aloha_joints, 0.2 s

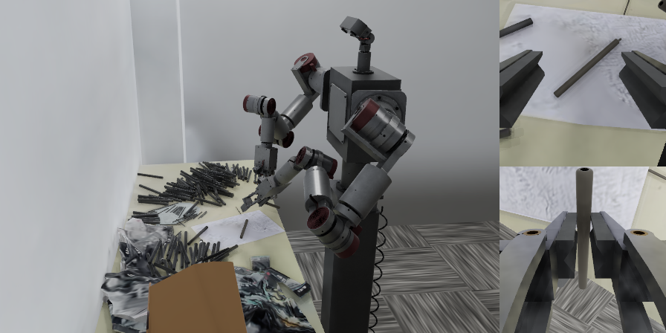R joints 147 -107 -106 -78 13 126 14, 280 -58 75, 8 12 -99, 56 -82 -5, 10. L joints 51 62 -24 -128 -21 71 -40, 338 104 121, 37 -61 -71, -86 -52 0, 58. Camera 516 1714 856, -10 -93 -34, -99 11 0
[0.894, 1.090, -0.413, -2.230, -0.373, 1.247, -0.699, 0.70, 2.566, -1.875, -1.856, -1.365, 0.221, 2.196, 0.249, 0.12]

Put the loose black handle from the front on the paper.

[0.894, 1.090, -0.413, -2.230, -0.373, 1.247, -0.699, 0.72, 2.529, -1.894, -1.762, -1.347, 0.178, 2.155, 0.472, 0.00]
